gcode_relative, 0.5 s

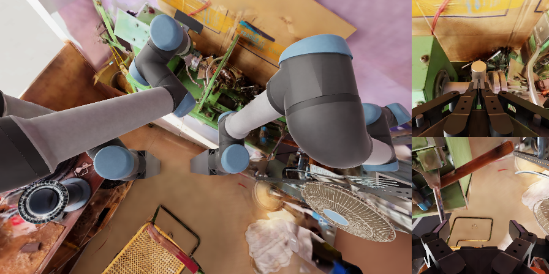R 54 -667 201, -24 20 -95, -64 -77 0, 85. L 463 -43 264, 54 -30 -78, -49 -87 0, 1. Camera -33 26 828, 20 -21 -96, -4 -98 20

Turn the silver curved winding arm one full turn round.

T2 G91 G1 X39.0 Y-22.2 Z-15.8 A6.3 B11.0 C0.5 S0.0
